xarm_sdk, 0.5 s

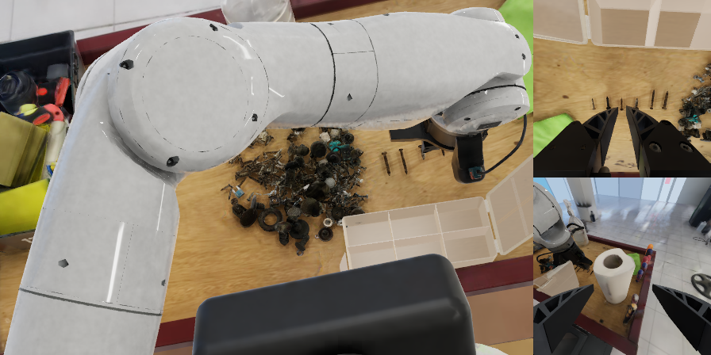R 262 -408 232, 76 31 -58, 39 -92 2, 89. L 388 -163 32, 21 0 -98, -1 100 0, 22. Camera -3 -14 869, 42 9 -90, -13 -98 -16
right.set_servo_cartesian([262.5, -408.5, 232.2, 178.4, -54.8, 24.3])
right.set_gripper_position(844)
left.set_servo_cartesian([388.5, -162.5, 32.4, -179.8, 12.0, -179.6])
left.set_gripper_position(209)

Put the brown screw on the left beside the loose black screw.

left.set_servo_cartesian([388.9, -162.3, 62.7, -179.9, 12.2, -179.7])
left.set_gripper_position(213)
